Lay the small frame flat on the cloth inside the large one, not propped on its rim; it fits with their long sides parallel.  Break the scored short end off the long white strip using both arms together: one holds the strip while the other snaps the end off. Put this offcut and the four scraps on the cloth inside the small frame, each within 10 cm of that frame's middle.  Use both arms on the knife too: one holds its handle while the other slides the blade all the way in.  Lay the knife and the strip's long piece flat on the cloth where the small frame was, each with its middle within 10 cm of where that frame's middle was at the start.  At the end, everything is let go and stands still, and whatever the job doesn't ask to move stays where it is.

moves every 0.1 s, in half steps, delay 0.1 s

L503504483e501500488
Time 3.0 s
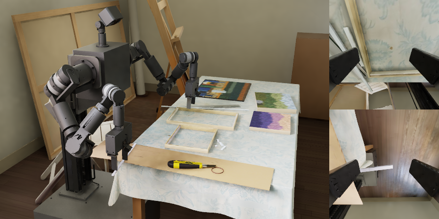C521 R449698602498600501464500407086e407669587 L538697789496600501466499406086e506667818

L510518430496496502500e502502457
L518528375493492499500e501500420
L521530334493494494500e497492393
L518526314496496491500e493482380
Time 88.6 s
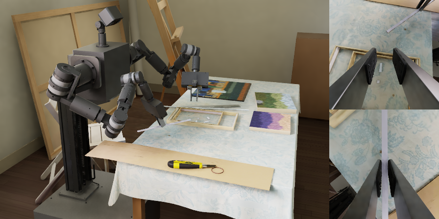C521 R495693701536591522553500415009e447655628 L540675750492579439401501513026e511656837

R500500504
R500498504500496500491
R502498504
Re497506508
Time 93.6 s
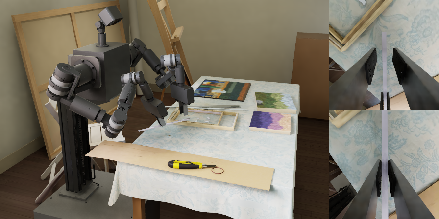C521 R495693702535590524556500417009e447655628 L524685721511599507554500416026e510642773

Le499500498
hold
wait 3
L497508499
L497516499499498498500
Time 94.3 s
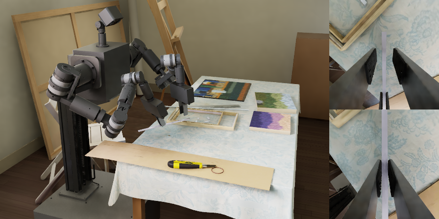C521 R495693702535590524556500417009e447655628 L524685721511599508555500417026e510642772

L497518499
L497516499
L497514499
L497514499e505500506
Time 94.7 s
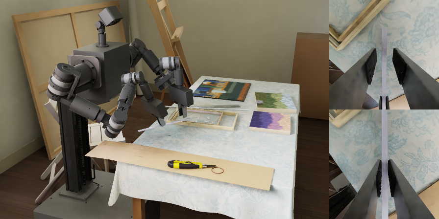C521 R495693702535590524556500417009e447655628 L523688720512599508556500417026e509644773

L497512499e505500506
L500508500
L500508500
L500508500
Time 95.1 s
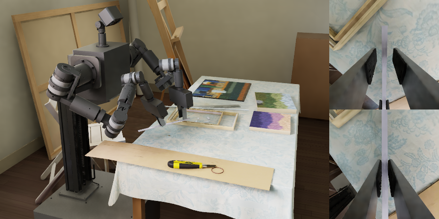C521 R495693702535590524556500417009e447655628 L523690720512599508556500417026e510645774

L500508500
L500508500
L500508500
L500506500
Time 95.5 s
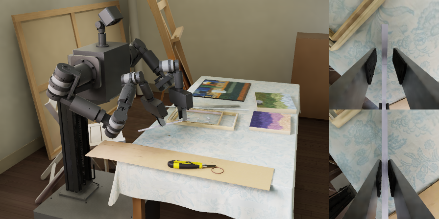C521 R495693702535590524556500417009e447655628 L523692720512599508556500417026e509646774

L500506500
L500506500
L500504500
L500504500
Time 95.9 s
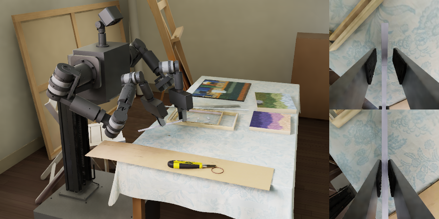C521 R495693702535590524556500417009e447655628 L523693720512599508556500417026e509646774

L500504500
L500506500
L500506500
L500504500
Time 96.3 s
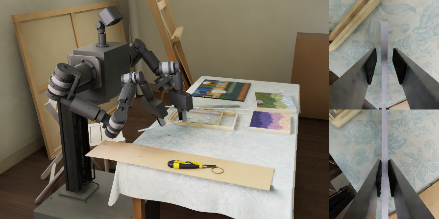C521 R495693702535590524556500417009e447655628 L523694720512599507556499417026e509647775

L500504500
L499504498
L500504500
L500504500
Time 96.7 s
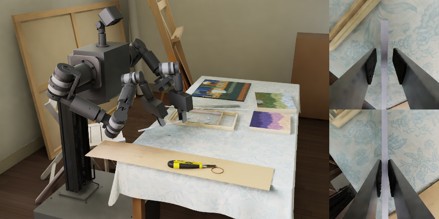C521 R495693702535590524556500417009e447655628 L523695720512599507556499417026e509647775

hold
hold
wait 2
L500500500499500498474
L500500500499500498474
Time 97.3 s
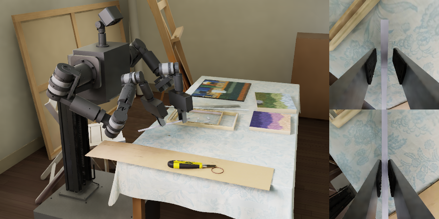C521 R495693702535590524556500417009e447655628 L523695720512599507556499417017e509647775

L500500500500500500492
L500500500500500500492
L500500500500500500492
L500502500495500509492
L499502498490500516492
L500504500488500517492
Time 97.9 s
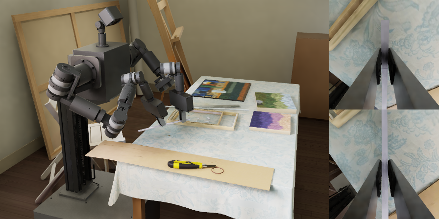C521 R495693702535590524556500417009e447655628 L523696720508600505556499417009e510648776

L500504500489500518492
L498504501489500518492
L498504501488500517492
L500504500489500518492
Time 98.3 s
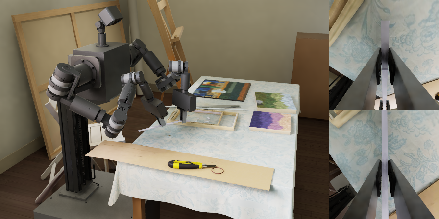C521 R495693702535590524556500417009e447655628 L523697720495600496556499417009e511650781

L500504500489500518492e518494529
L497504499489500518492e517494532
L497504499489500518492
L508482512500500500492
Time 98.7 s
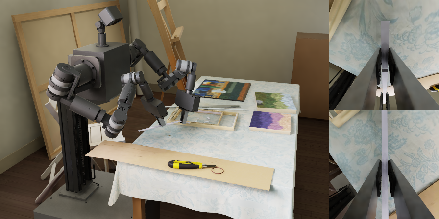C521 R495693702535591524556500417009e447655628 L523698720483598488556500417009e514650786

L518462525513500481492
L515452533516500473492
L507450539518500472492e514470498
L504472523510500484492e511478499
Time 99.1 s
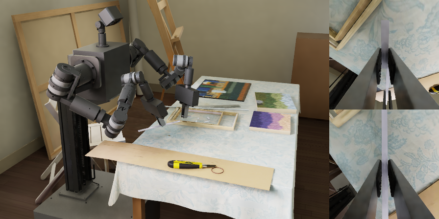C521 R495693702535591524556500417009e447655628 L525690726494600495556500417009e516646786

L502494505
hold
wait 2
L507510515502498499492e499512512
L524538557503492497492e495546542
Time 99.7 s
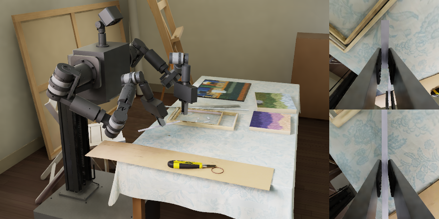C521 R495693702535591524556500417009e447655628 L526688728499600498556499417009e516645788

L538568608505484491492e486580579
L540584646512478488492e472592603
L530578662514478487492e461584608
L516558646512480488492e460566595
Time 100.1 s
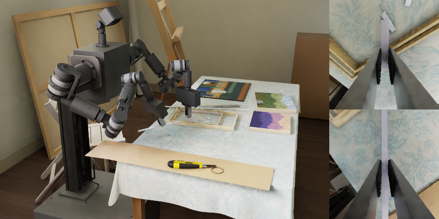C521 R495693702535591524556500417009e447655628 L532700748505600503565499424009e513658801

L506534596510488493492e472538559
L501512537505496498492e489512520
L499502507
hold
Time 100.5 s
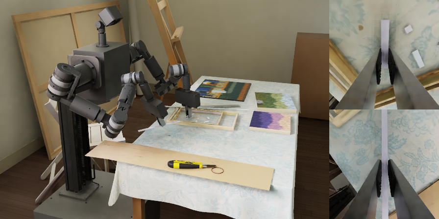C521 R495693702535591524556500417009e447655628 L535708769510599510572500430009e508667815

hold
hold
R508504498e501498502
R534510493500504500491e503496503
R565518483501512502491e507490506
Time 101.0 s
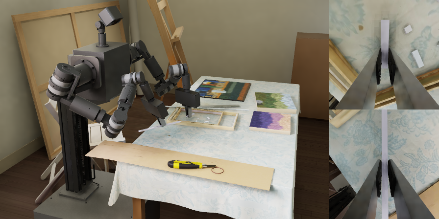C521 R497694701535591523555500417009e447655628 L535707769510599510572500430009e508667815

R587524474501516502491e508488507
R599530461500518500491e509488509
R601534447500520500491e508488507
R595532439500520500491e508486507
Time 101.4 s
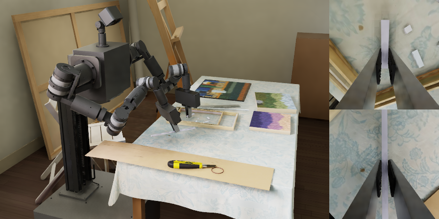C521 R516700694537591519544501410009e448653630 L535707769510599510572500430009e508667815

R583528440499518498491e508488507
R561522450499514498491e505490506
R534514469499508498491e503494503
R513506490e501496502
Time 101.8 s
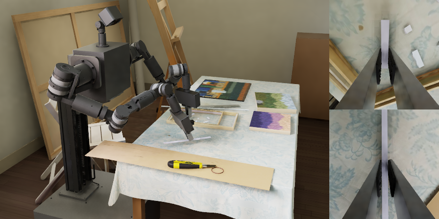C521 R532705683540591514533500406009e450651631 L535707769510599510572500430009e508667815

hold
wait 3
R500502500 L500502500
R500506500 L500504500
R500506500 L500506500
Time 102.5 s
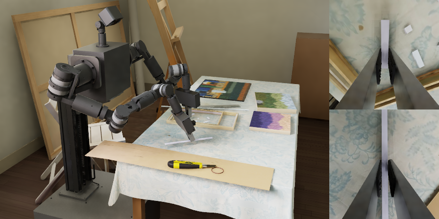C521 R533706682541590514532500405009e450650631 L535708769510599510572500430009e508667815

R500506500e506488493 L502506499
R500506500e506486493 L502504499
R501504497 L500504500
R502506499 L499504498
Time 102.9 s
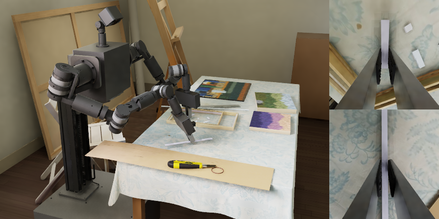C521 R533707682541590514533500406009e450649630 L535708769510599510572500430009e507667815

R502506499 L499504498e506494508
R500504500 Le507494510
R498504501501500502491 L501504502
R500506500 L500504500
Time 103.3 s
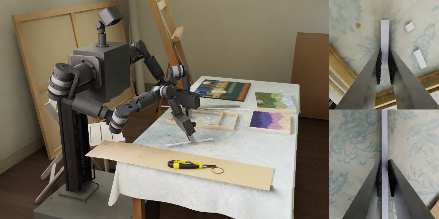C521 R534708682541590514533500405009e450649630 L535709769510599510571500430009e508667816

R500506500e505490498 L500504500
R501504502e505490496
R502504499 L500504500
hold
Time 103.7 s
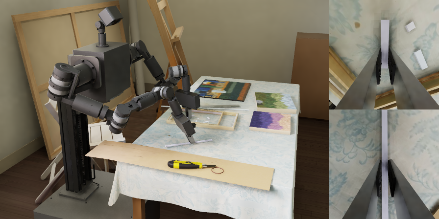C521 R533709682540591514533500406009e451648629 L535710769510599510571500430009e508667816

hold
hold
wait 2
R500500500498500501540 L500500500500500500516
R500500500498500501540 L500498500500500500516
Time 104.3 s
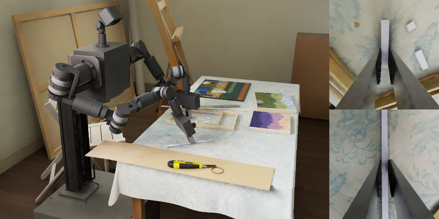C521 R534709682540591514533500405018e451648629 L535710769510599510571500430014e508667816

R496472491500500500538 L499472489500500500505
R494446481500500500517 L498446477
R490438463 L498436461
R483436453 L497434451
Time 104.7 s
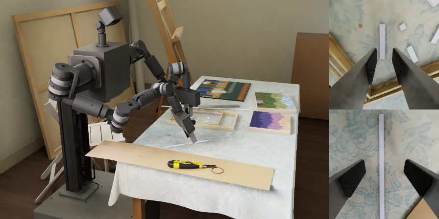C521 R532702679540591514533500406065e451646626 L535703766510599511572500430024e510664812

R490464469 L499462470e521470473
R498492492 L501492493e510486502
hold
hold
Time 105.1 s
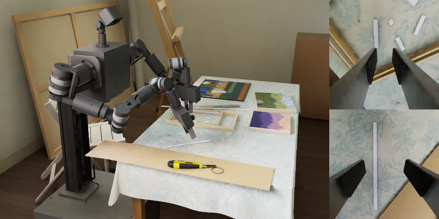C521 R531695674540591514533500405065e451645620 L534696761510599510571500430024e513659806

hold
R499504487502502499500e496508491
R489510452504508500500e480528465
R475518408506518499500e458548438
R462522368505526496500e433562416
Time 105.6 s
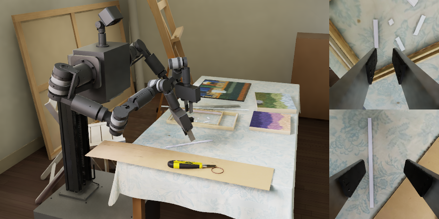C521 R529697667541590514529502404065e447649615 L534696761510599510571500430024e513659806

R450518338503532492500e412566408
R440510330500534491500e401558413
R434502337496534491500e402544424
R441494366494528492500e417528443
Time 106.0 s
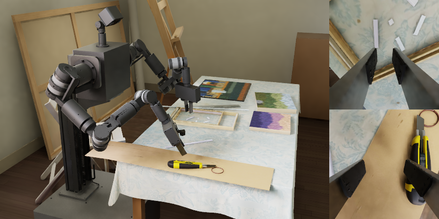C521 R518699634549587505505502400065e430661598 L534696761510599510571500430024e513659806

R460496417496516495500e446516468
R484500470497506499500e479506488
R496500495
hold
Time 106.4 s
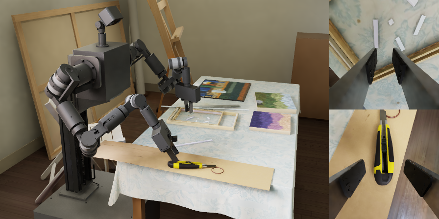C521 R511698619552586497495500400065e420664591 L534696761510599510571500430024e513659806

hold
hold
R502508499
R500514500
R500516500502502499500
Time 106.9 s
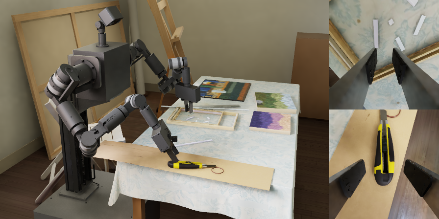C521 R511699619552586497495500400065e420665591 L534696761510599510571500430024e513659806

R500514500
R500512500
R500510500
R499510498
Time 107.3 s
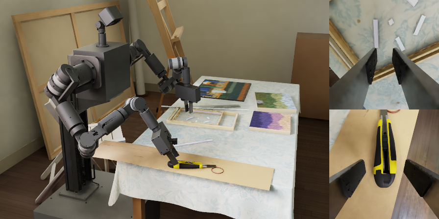C521 R511702619552585497494501400065e418666591 L534696761510599510571500430024e513659806

R500506500
R500506500
R500508500
R500508500
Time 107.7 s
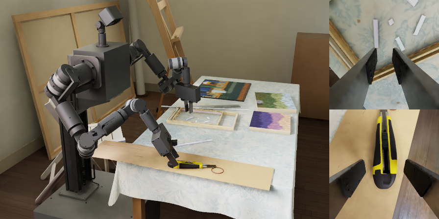C521 R511703619552585497494501400065e418666591 L534696761510599510571500430024e513659806

R500506500
R500504500
R500504500
R500506500
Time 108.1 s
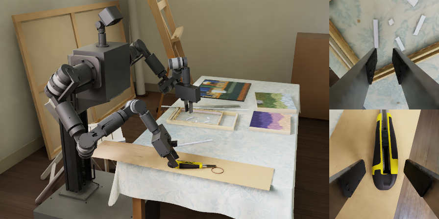C521 R511705619552585497494501400065e417667592 L534696761510599510571500430024e513659806

R499506498
R499504498
R500504500
R500506500
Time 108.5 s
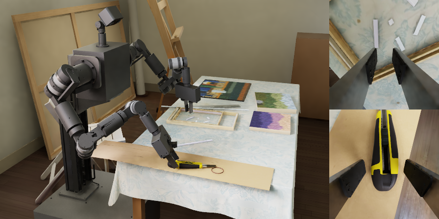C521 R511706619552585497494501400065e417667592 L534696761510599510571500430024e513659806

R500504500
R500504500
R500506500
R500506500
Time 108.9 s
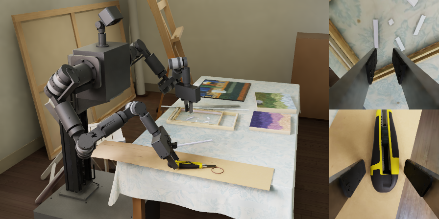C521 R511707619552585497493501400065e416667592 L534696761510599510571500430024e513659806

hold
hold
hold
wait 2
R500500500500502500460
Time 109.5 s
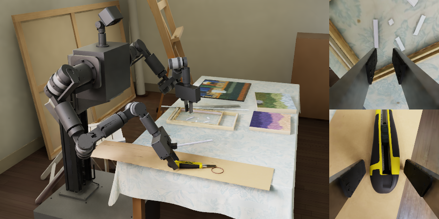C521 R511707619552585497494501400065e416668592 L534696761510599510571500430024e513659806

R500500500500502500460
R501500502500500500460
R500500500500500500460
R500500500500500500460
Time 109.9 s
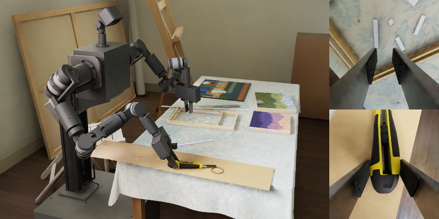C521 R511707619552585497493501400046e416668592 L534696761510599510571500430024e513659806

R502482504
R501464506
R500452520
R502446532
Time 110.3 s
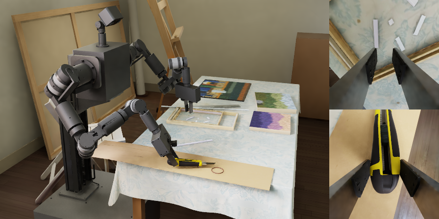C521 R510703620551586497493500400046e419666592 L534696761510599510571500430024e513659806

R503450536
R505456535
R503476521
R502492504
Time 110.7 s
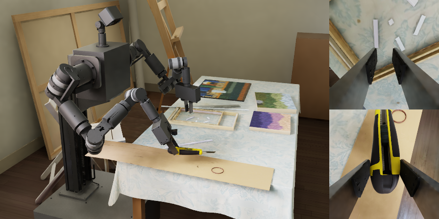C521 R511693627552586497493501400046e426663595 L534696761510599510571500430024e513659806

R500500500
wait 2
R506506517500498500490e504504509
R514522564501488502490e518510536
R522538624502476504490e533518568
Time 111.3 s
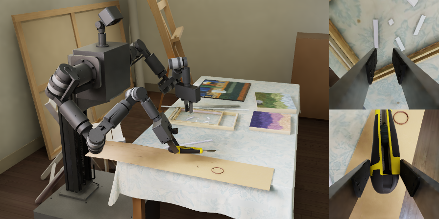C521 R512694631551586498495500400046e428664598 L534696761510599510571500430024e513659806

R523544672502468504490e540520596
R516542699501462502490e538516612
R505532709502460499490e532510617
R496518693501464497490e521504609
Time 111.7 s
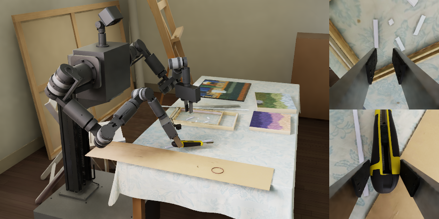C521 R516703668549587511520501402046e435667618 L534696761510599510571500430024e513659806

R490504656500472496490e515498590
R491500596498484496490e506498557
R497498537499494498490e501498522
R499498507
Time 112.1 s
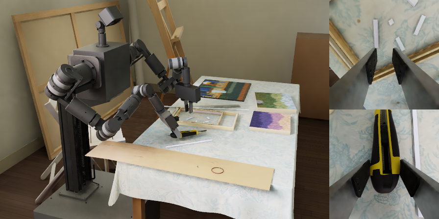C521 R515704695548586519536500407046e438667634 L534696761510599510571500430024e513659806

hold
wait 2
R500504500
R500508500
R500508500e511488480
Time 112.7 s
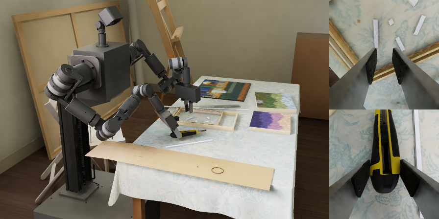C521 R515705696548586519537500407046e438667634 L534696761510599510571500430024e513659806

R500506500e514484474
R502504499
R500504500
R500506500
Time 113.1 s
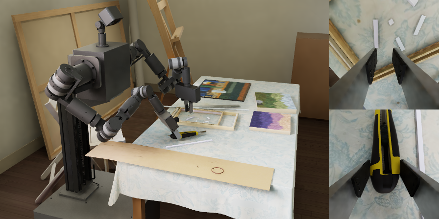C521 R515706696548586519537500407046e440665631 L534696761510599510571500430024e513659806

R500506500e510486482
R500504500e512484479
R503502497
R500504500
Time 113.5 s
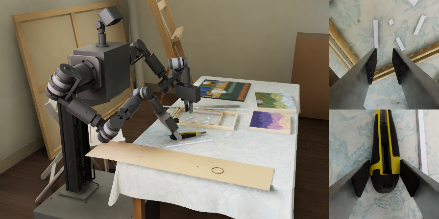C521 R514707696548586519537500407046e441663629 L534696761510599510571500430024e513659806

R500504500
R500504500e508490488
R500506500e509486485
R502506499
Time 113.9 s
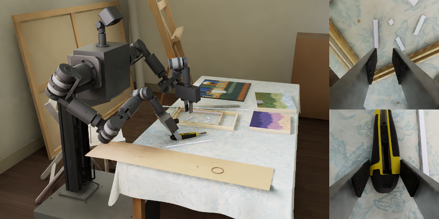C521 R515708696548586519537500407046e441663628 L534696761510599510571500430024e513659806

hold
hold
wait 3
L498502490496502502500e498500496
L499506463490508507500e496502486
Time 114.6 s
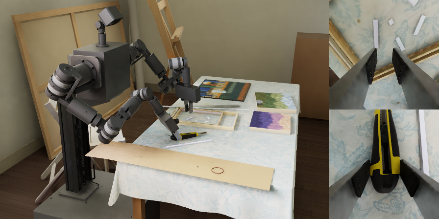C521 R515708696548585519537500407046e442662627 L534696760510599510571499430024e513659805

L499512430483516512500e494500472
L494516400476522515500e491500462
L493514378469526519500e490498454
L489510366464526518500e488498450
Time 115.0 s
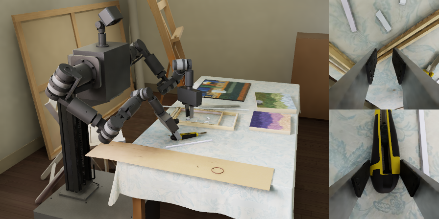C521 R515708696548585519537500407046e442662627 L534700743501600494561495421024e512660799

L488506363461526516500e485496448
L488502367462526513500e483496448
L486498379466522511500e485492452
L486494397468518508500e486492460
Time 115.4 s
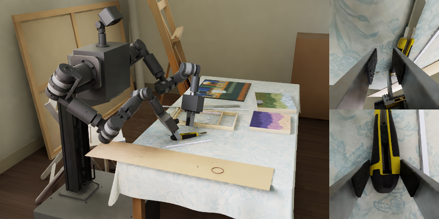C521 R515708696548585519537500407046e442662627 L531701714486594468545478413024e509659789

L488494422476512505500e487496471
L493496455486506502500e492496482
L497498484e497498493
hold
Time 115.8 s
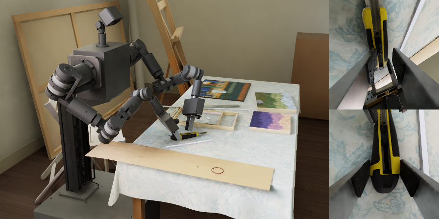C521 R515708696548585519537500407046e442662627 L529700700480588456539466414024e506658783

hold
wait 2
L500502500500502500476
L500504500500502500476
L497504499
